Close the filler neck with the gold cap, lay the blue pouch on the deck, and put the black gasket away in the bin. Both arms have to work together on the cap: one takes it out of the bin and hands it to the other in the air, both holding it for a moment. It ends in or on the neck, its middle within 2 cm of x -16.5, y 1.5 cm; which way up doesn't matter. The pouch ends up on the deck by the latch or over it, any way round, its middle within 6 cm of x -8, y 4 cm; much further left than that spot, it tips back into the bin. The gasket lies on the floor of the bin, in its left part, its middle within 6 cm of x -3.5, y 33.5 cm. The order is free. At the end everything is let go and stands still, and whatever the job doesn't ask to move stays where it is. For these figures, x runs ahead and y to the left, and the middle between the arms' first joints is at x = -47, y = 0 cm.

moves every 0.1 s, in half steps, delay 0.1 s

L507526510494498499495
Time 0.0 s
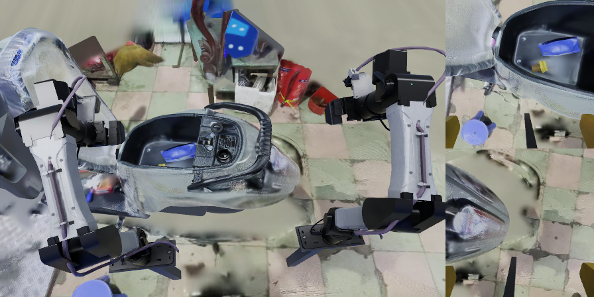C559 R586656367495589545599500512094 L410655350495588547599500511094

L511552520486498496495
L520598539474494495487
L525630553466492493489
L530650555459490493484
L529652553459486495489
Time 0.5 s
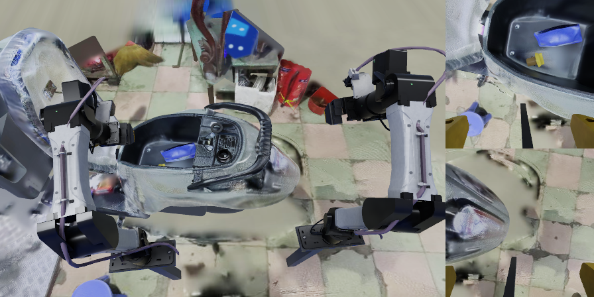C559 R586656367495589545599500512094 L414671357499594534599498510077

L529638563465486495485
L526626573469486495489
L527630571468486494484
L531634573468486494489
L534634576469488495485
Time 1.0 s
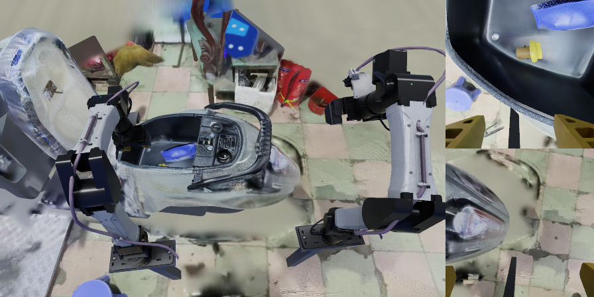C559 R586656367495589545599500512094 L420703370503600504599497516051

L536636575469488495489
L531628553472490494491
L526620529474490495500
L520590500478492495500
L519568482480492495500
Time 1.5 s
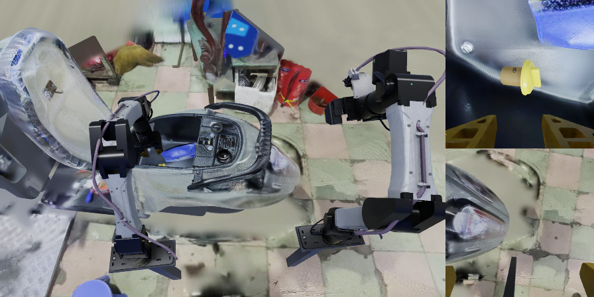C559 R586656367495589545599500512094 L425732378505598479598499522034

L516534489490496498500
L513518495
L512510499
L509508500
L509508500
L509508500
L509508500
L509508500
L509508500
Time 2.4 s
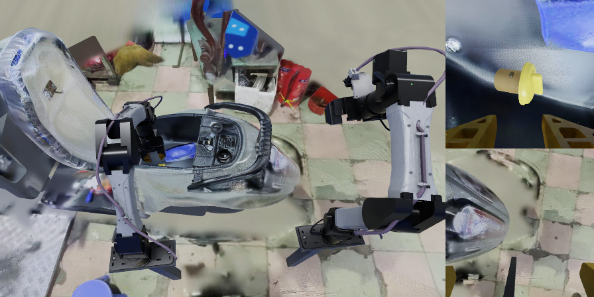C559 R586656367495589545599500512094 L426738376507596473597500524034

L507506499
L503504499
hold
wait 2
L502516495
L504532491
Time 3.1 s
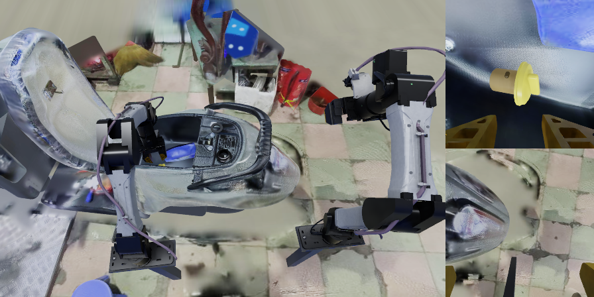C559 R586656367495589545599500512094 L427739376507596473597500524034

L506544483
L507550479
L506538481
L504526486
L503512493
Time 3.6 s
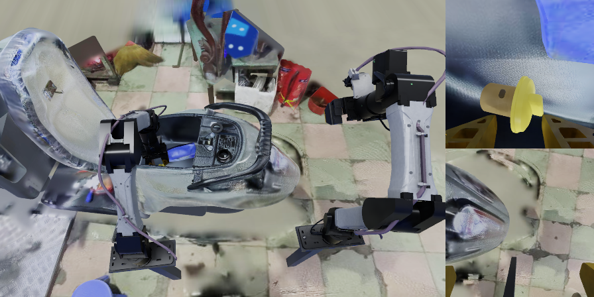C559 R586656367495589545599500512094 L428747374507596473597500524034

L502504496
L502502496
hold
hold
L501500498498500499466
L501500498498500499466
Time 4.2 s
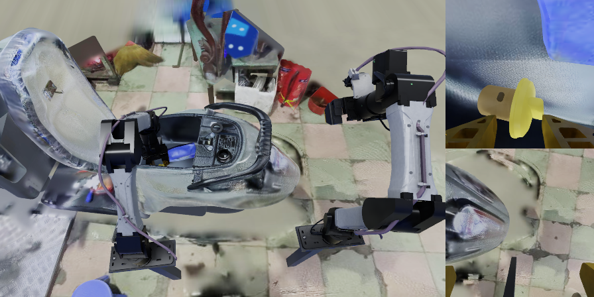C559 R586656367495589545599500512094 L428748374507596473597500525023

L500500500501500498489
L500502500501500498489
L501500498500500500488
L505448524512498497490
L510398551525494494490
L519342559534490489490
L525294571541488486490
L525306566541488486490
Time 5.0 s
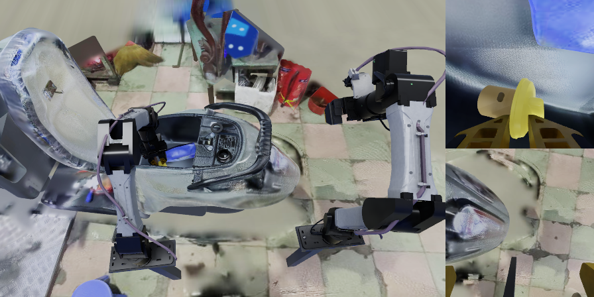C559 R586656367495589545599500512094 L430738375511596476596496527012

L523344552534490487490
L516430514511494490490
L509488489496496494490
L505498489
L502498490
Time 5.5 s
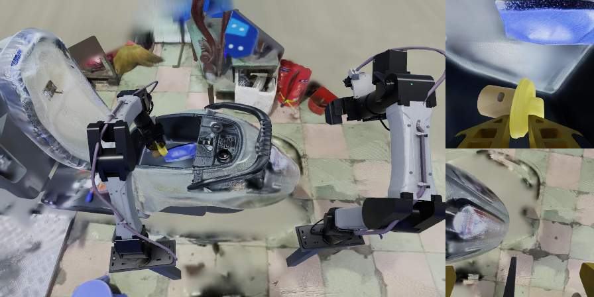C559 R586656367495589545599500512094 L433721380517598486594488531012

L502494496
L501492498
L501492498
L501492498
L501492498
L501492498
L501492498
L501492498
L500492500
L500492500
L500492500
L500492500
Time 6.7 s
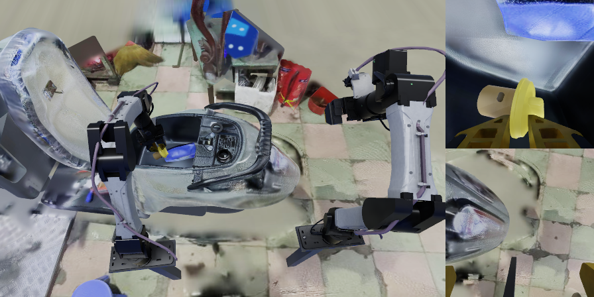C559 R586656367495589545599500512094 L433722379518597485594487532012

L500492500
R479492513500504511500 L515454496507500499490
R459486523499508522500 L532416492515498496490
R420494536487518543500 L564374480521494492490
R390502545480526559500 L588342474527492488490
R369512542469532569493 L607346458532484477490
R362514534461536572493 L612364450535476465490
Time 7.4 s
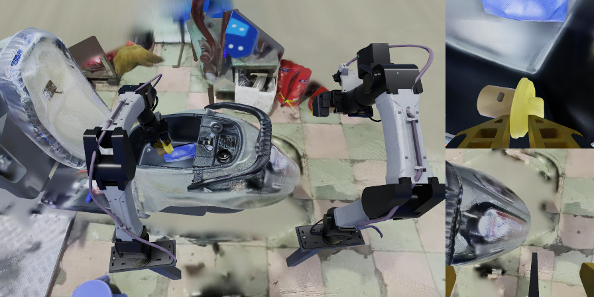C559 R575659373482591537598517504092 L443705375522597492593482532012

R358508524452540568494 L616386436539468452490
R355506516445542563500 L622394430542464445490
R357506506440542556500 L636408427534466445490
R360506499435542552500 L647418432524470447490
R362506491431542546495 L644458453506474461490
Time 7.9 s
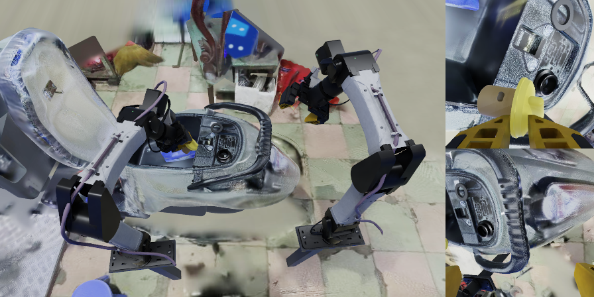C559 R548666377456589512585545472085 L469685363547584527578446532012

R362504486429540541495 L631492467492476474490
R366504477424538534495 L589504487491476487490
R369504474422538528500 L555504500494478493490
R374504468418536520500 L519502511498482499490
R377502462416536515500 L505500513502486501490
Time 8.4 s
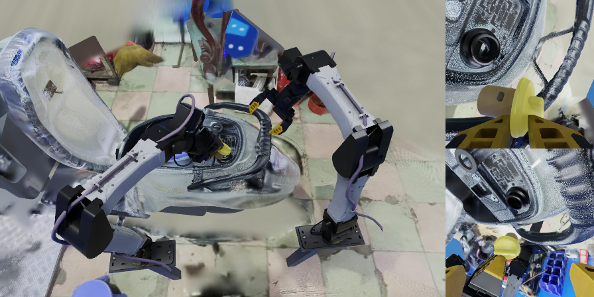C559 R523672373441579484567537435078 L493683356558576530566435538012

R388514456420532508500 L498498514504490502490
R400526453424528503500 L499496513505494502490
R426510460452520505500 L499496513506496501490
R448496464473514507500 L500496511506498501490
R469502477480510504500 L500496511506498501490
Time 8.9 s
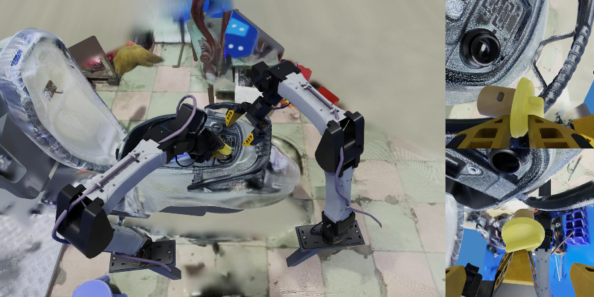C559 R505678365435567464555508417078 L493683356557576531565435541012

R482508486482506501500 L500494511505498502490
R489500491488504501500 L500494511505498502490
R490498493492502503500 L500494511506498501490
R490498493494500504500 L500494511506498501490
R490498493494500504500 L500494511506498501490
